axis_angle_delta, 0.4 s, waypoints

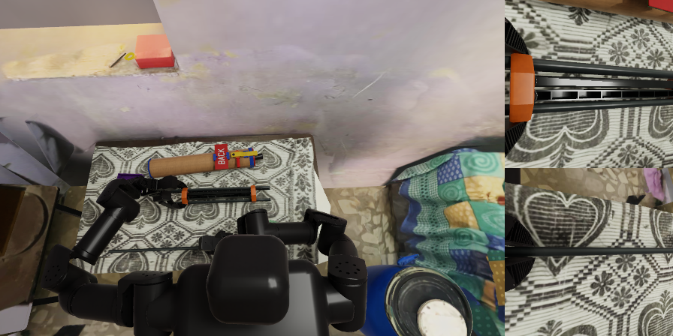R 166 167 19, 0 61 -79, 100 0 0, 12. L 376 268 30, 0 -54 -84, -100 0 0, 68. Camera 72 -13 1153, 35 -1 -94, -4 -100 -1

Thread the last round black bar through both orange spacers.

right position: 1.0 -5.2 4.0; rotation: 0.96 0.26 -0.01 0.8; gripper: 0.0
left position: 0.0 0.0 0.0; rotation: -0.66 0.04 -0.75 0.1; gripper: 5.2
